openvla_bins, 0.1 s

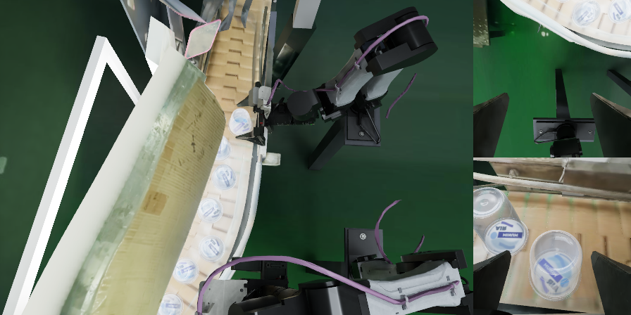R 9 -97 1097, -97 2 25, 4 -97 23, 87. L 35 254 754, -49 18 86, 5 -97 23, 87. Camera 1098, 0 -23 -97

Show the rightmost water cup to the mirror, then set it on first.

128 128 128 128 128 128 255 128 128 128 128 128 128 255
